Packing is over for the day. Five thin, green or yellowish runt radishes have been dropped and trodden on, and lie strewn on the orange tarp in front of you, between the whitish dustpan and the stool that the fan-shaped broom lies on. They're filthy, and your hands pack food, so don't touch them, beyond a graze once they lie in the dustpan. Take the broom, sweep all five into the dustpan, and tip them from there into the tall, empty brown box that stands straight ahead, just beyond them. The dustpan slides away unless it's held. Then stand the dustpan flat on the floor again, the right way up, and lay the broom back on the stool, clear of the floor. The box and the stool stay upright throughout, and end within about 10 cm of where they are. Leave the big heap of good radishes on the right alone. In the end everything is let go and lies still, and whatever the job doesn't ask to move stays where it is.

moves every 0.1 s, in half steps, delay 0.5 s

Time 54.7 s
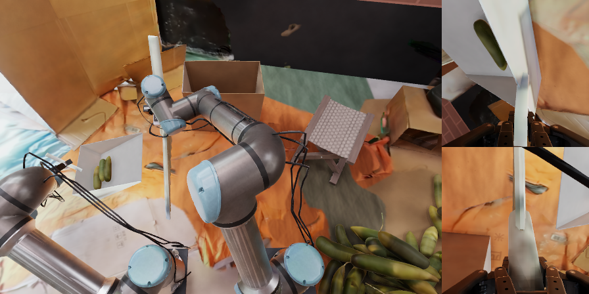C559 R434730426487593535401488493042 L316778396554532578430569519019

R642482530498514499490
R733472538497524501490
R706476530497522501490
R769474522499528502490
R704480512500522500490
R769480493500528500490
R709486490500522500490
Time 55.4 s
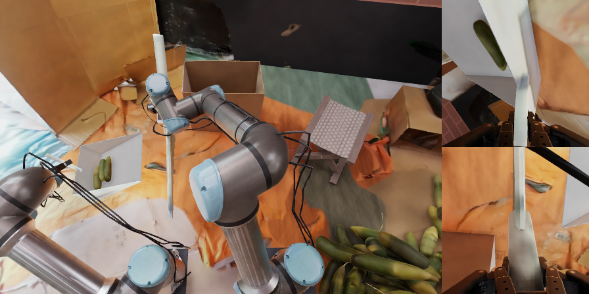C559 R441729428488593535401489496042 L316778396554532578430569519019

R774486465500530500490
R711492467500524500490
R767496435500532500490
R704498444500526500490
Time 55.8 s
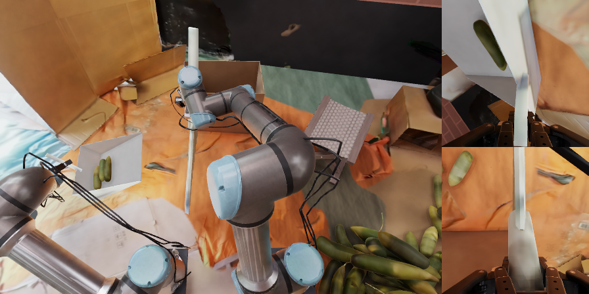C559 R469726431491593536401488506042 L316778396554532578430569519019

R748504409500532500490
R686506425500526500490
R718514389499532502490
R729524361499536502490
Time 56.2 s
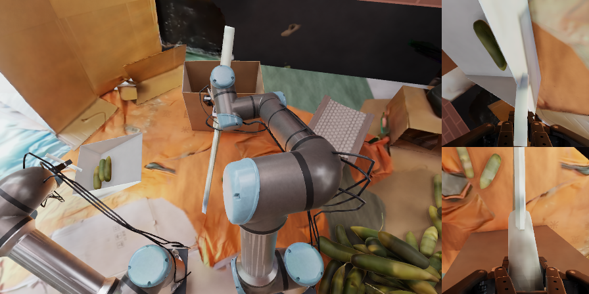C559 R498724429496593536402489517042 L316778396554532578430569519019

R682522381499530502490
R679530364500532500490
R655534362500530500490
R635536368500528500490
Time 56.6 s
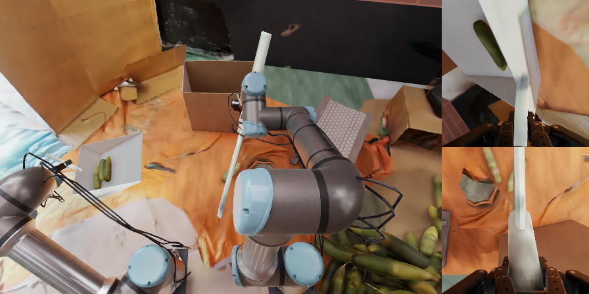C559 R526725420500593537405489529042 L316778396554532578430569519019

R605530392500522500490
R568522423500516500490
R539514454500510500490
R518508475
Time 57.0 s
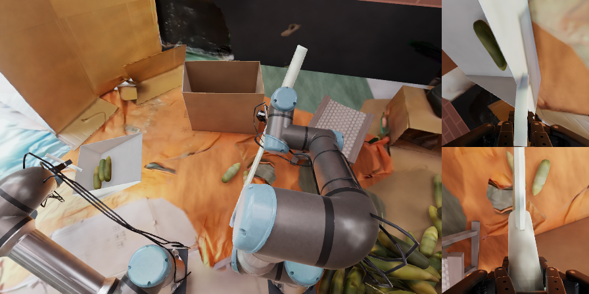C559 R550727406505593536410488542042 L316778396554532578430569519019

R508504488
R503502493
R502502496
hold
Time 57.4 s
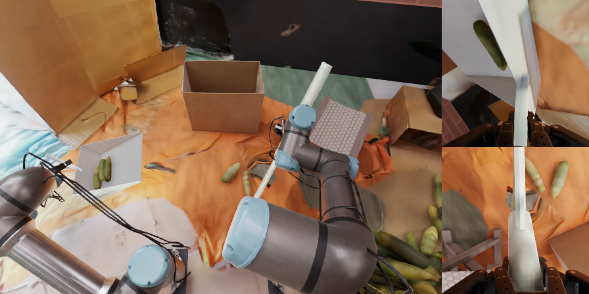C559 R564731392508593535415488551042 L316778396554532578430569519019

hold
hold
hold
R497512501 L509494500498500505490
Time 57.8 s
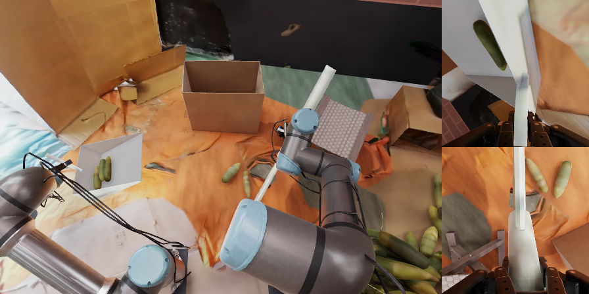C559 R565731390509593535415488552042 L316778396554532578430569519019

R497522501 L515486500497500512490
R496534500 L523480502496500518490
R496542500 L529472504496500523490
R494548499 L531468505497500525490
R494548499 L532464506498500528490
R494550499 L534462507498500528490
R493550501 L535460510498500528490
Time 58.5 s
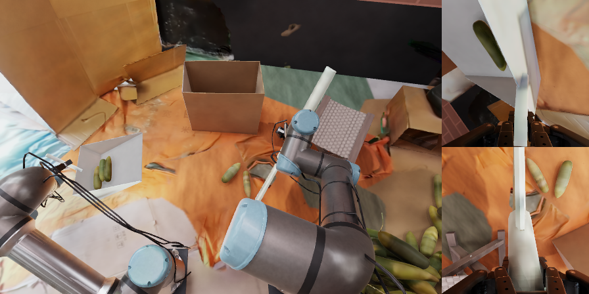C559 R565732390509593535416488552042 L317778396553534578429568519019

R493550501500498500490 L535460510497500530490
R493544501 L533464509499500526490
R486536507500496500490 L535470514501502522490
R477526512500494500490 L537474519501504518490
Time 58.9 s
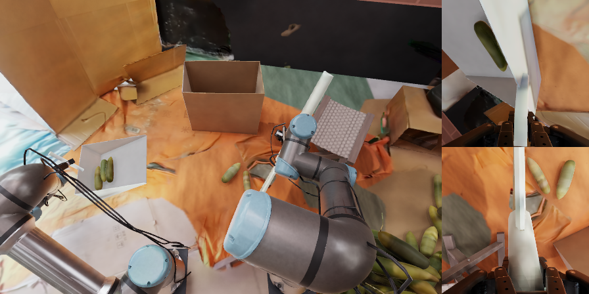C559 R565738390509593535415488552042 L320776396550540577423561518019

R470518517500492500490 L540478523502506514490
R467514520500490500490 L539482525501506512490
R465508524500490500490 L539484526502508510490
R463504527500488500490 L539486529500508509490
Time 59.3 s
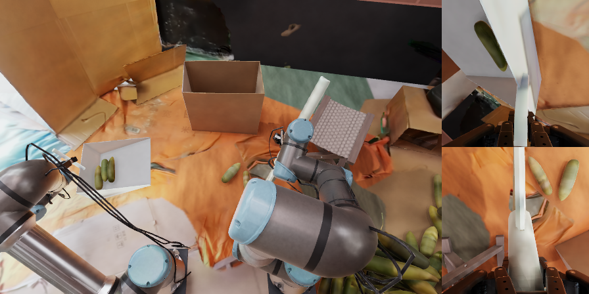C559 R564743390509593535415488552042 L324772397545547576416552517019

R461502528500488500490 L539488529501508507490
R460500530500488500490 L541488530501508507490
R458500529500488500490 L541488530501508507490
R458498529500488500490 L541488530503508508490
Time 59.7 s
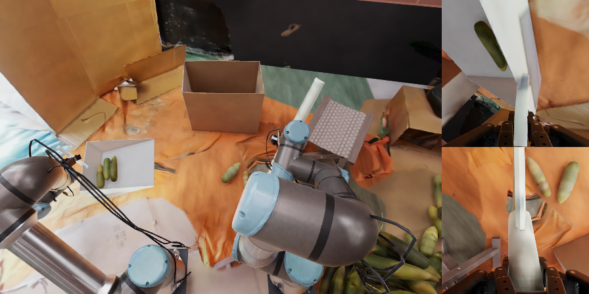C559 R561746391508593536414488549042 L329771399543549575414547519019

R458498529500488500490 L540488532503508508490
R458498529500488500490 L540490532504508506490
R458500529500488500490 L540490532502510505490
R456500528500488500490 L541490530502510505490
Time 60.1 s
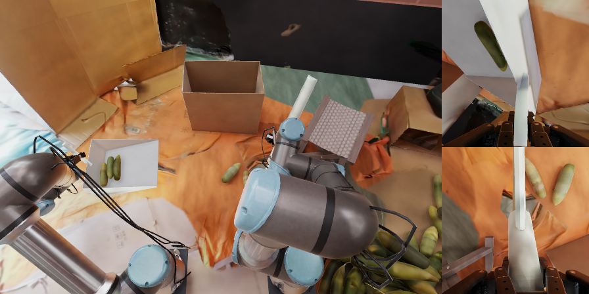C559 R556747394506593536411488545042 L334771402544551574413545521019

R456500528500488500490 L543488531502510505490
R456500528500488500490 L543488531502508505490
R457500527500490500490 L543488531501508507490
R457500527500490500490 L541490530503508508490
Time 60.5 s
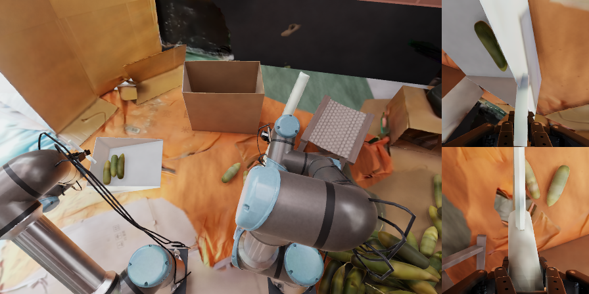C559 R552746398504593536409488541042 L339771405545552573413542525019

R455500526500490500490 L541490530501508507490
R455500526500490500490 L541490530504508506490
R455500526500490500490 L541490530502508505490
R455500526500490500490 L543490531502510505490
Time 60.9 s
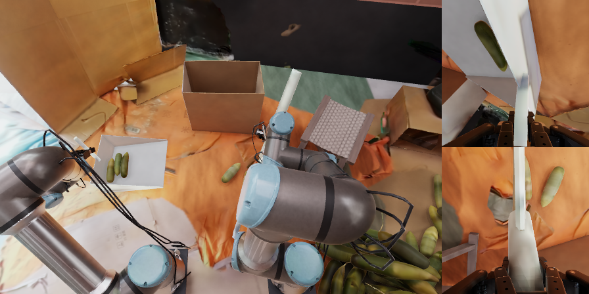C559 R547746401502593537407488536042 L344771408547552571413541528019

R455500526498490499490 L543490531502510505490
R457500527498490499490 L543490531502510505490
R455500526498492499490 L542490528503508508490
R455500526500492500490 L542490528503508508490
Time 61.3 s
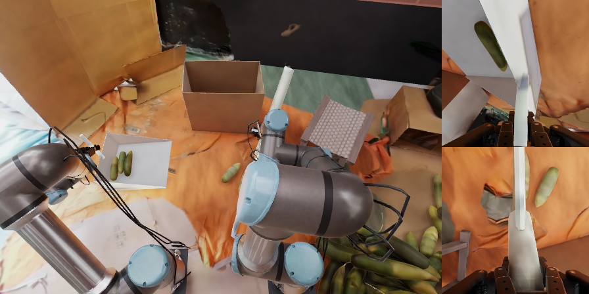C559 R541746404501593537406488532042 L349771412548554569413538531019

R455500526500492500490 L542488528503508508490
R455500526500492500490 L541488530502508505490
R456500524500492500490 L543490531502508505490
R456500524500492500490 L543490531502510505490
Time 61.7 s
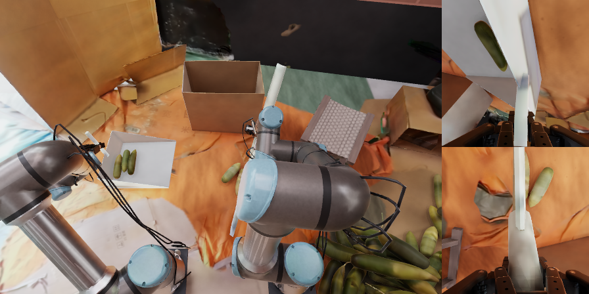C559 R536746407499593537405488528042 L354771415550554567414537534019

R454500523500492500490 L543490531502510505490
R454500523500492500490 L542490528504510506490
R454500523500494500490 L542490528504508506490
R454500523500494500490 L542490528504508506490
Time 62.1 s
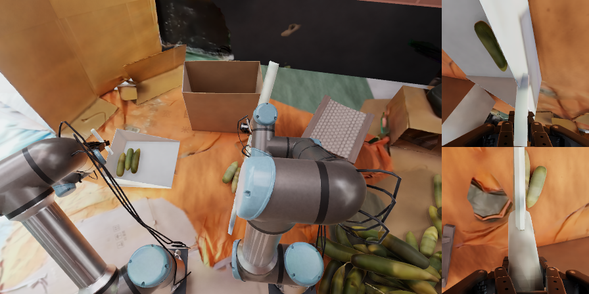C559 R531746410498593536404488525042 L359771418551555566414534537019

R453500525 L542490528502508505490
R453502525500494500490 L542490528502508505490
R454502523 L544490529502508505490
R452502522500494500490 L544490529501508507490
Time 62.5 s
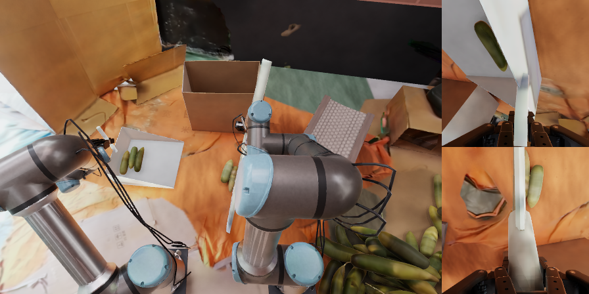C559 R526746413497593536403488521042 L364771421552556564415533541019

R452500522 L544490529503510508490
R455500521 L540490527502508505490
R455500521498496499490 L540490527504508506490
R455500521 L540490527504508506490
